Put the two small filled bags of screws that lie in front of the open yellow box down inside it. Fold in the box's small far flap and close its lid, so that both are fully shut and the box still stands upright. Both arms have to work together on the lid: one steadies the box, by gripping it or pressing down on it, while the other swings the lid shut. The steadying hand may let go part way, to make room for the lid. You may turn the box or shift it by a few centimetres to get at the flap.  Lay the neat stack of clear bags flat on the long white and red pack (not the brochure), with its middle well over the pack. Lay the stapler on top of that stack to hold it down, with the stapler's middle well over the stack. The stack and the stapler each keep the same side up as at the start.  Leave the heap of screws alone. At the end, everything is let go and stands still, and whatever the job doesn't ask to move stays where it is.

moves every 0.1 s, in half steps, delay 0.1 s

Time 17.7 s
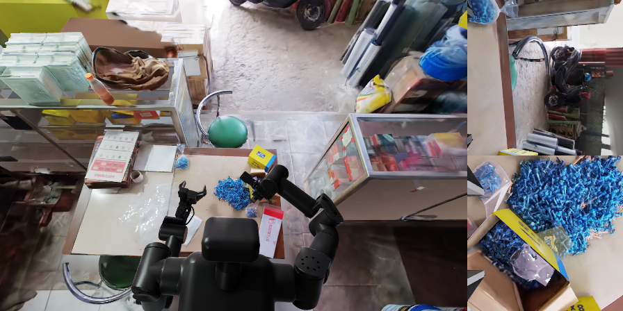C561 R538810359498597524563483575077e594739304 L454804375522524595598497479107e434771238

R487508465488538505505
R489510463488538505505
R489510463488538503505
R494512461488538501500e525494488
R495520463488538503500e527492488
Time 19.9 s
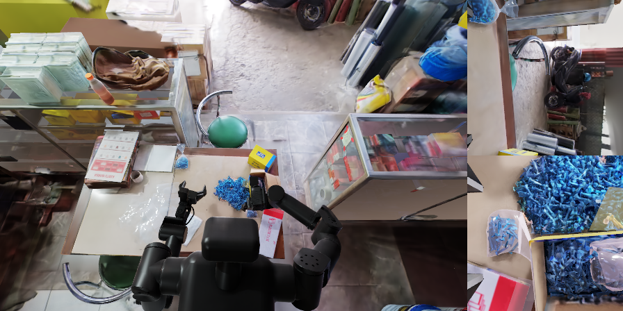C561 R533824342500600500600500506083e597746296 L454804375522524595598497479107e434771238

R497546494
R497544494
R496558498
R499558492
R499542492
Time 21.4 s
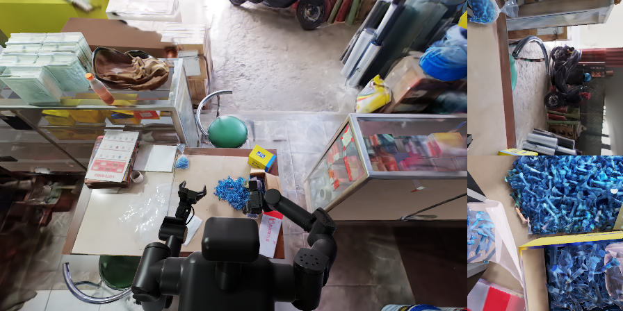C561 R532828340501600499600500505063e595747296 L454804375522524595598497479107e434771238

R501394510
R501394510
R501434510e521466516
R501476510e511476513
R504496502
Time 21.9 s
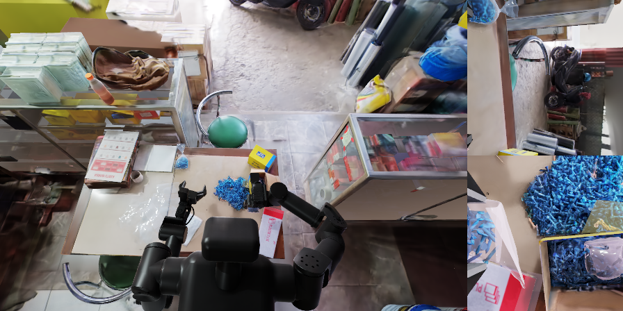C561 R532810341500600500600500505063e601742297 L454804375522524595598497479107e434771238

R502496502
R502496502
R502496502
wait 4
R503500510498484502490
R508500521495468506490
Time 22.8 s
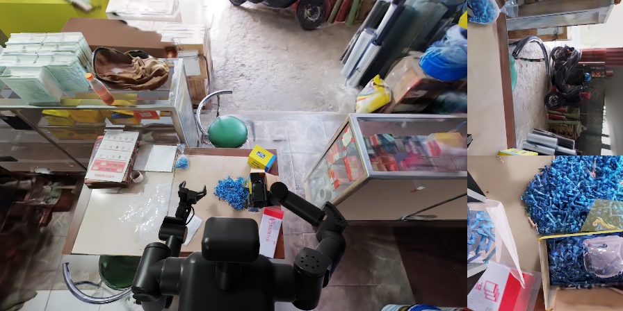C561 R533810341500600500600500507063e601740299 L454804375522524595598497479107e434771238

R509498531495464508490
R509496533495464506490e480458546
R509496531497462506490e474460546
R513494535499462506490
R511496531497464506490
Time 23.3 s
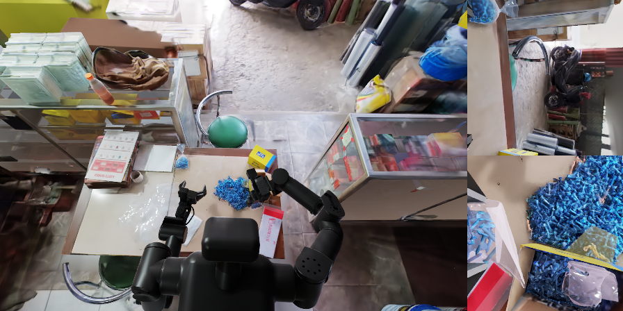C561 R535810348493600494590509543064e595732308 L454804375522524595598497479107e434771238

R507496531495464506490
R505494531495464508490
R503492530495464508490e473464532
R499492528495462508490e487442533
R507492531497456506490
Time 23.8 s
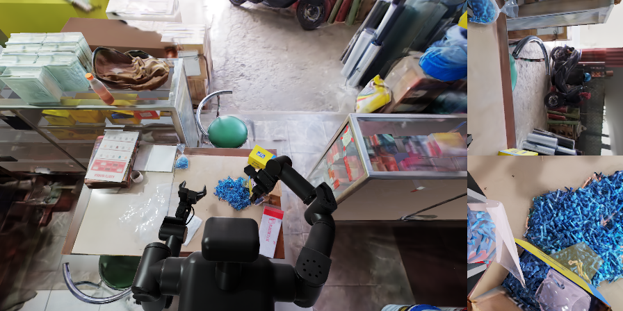C561 R537810353490599487574516566064e588727315 L454804375522524595598497479107e434771238

R513494533497454506490e493424530
R517494534497452506490e491426527
R523494532498452504490e488436521
R524496528498456502490
R518498526496460504490
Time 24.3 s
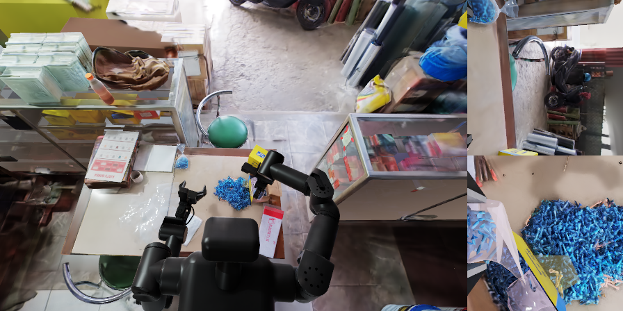C561 R539809360488597479543524587064e586713321 L454804375522524595598497479107e434771238

R516500528496462504490
R516500528497462506490
R514500525497462506490
R516500526495464506490
R512500527495464506490
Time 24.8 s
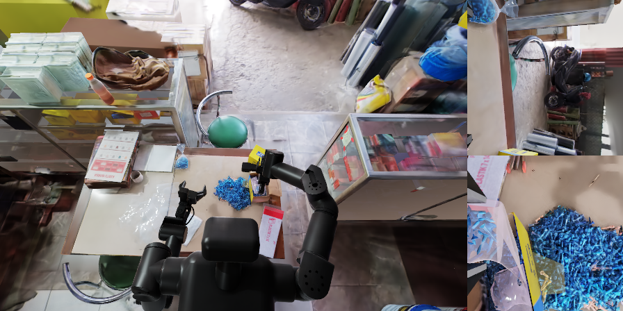C561 R542809367491595472508529595064e582710322 L454804375522524595598497479107e434771238

R512528523498470504490
R509558515498476504490
R506578501496486502490
R502582496
R499562494
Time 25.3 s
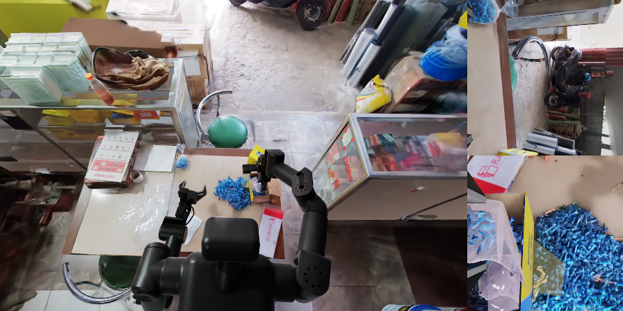C561 R544821372493595469487530594064e573719322 L454804375522524595598497479107e434771238

R499550492e473550486
R498546496e467550483
R493532491498502502514
R493518491500502500511
R495514489500500500509
